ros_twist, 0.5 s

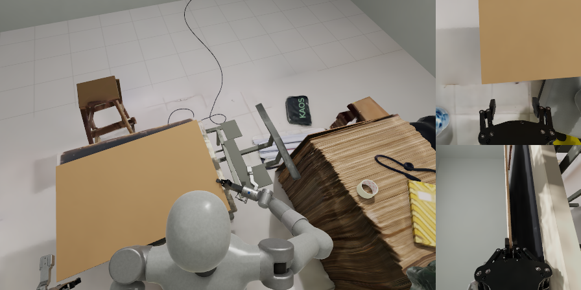R 437 -54 50, 39 92 -5, 2 -6 -100, 5. L -36 583 58, 32 12 -94, 34 -94 0, 70. Camera -98 -23 1304, 52 -2 -86, -1 -100 2

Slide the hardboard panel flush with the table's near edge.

right_twist: {linear: {x: 0.000, y: 0.000, z: 0.000}, angular: {x: 0.00, y: 0.00, z: 0.00}}
right_gripper: {position: 0.000}
left_twist: {linear: {x: 0.003, y: 0.000, z: -0.048}, angular: {x: -0.01, y: 0.00, z: 0.00}}
left_gripper: {position: 0.000}
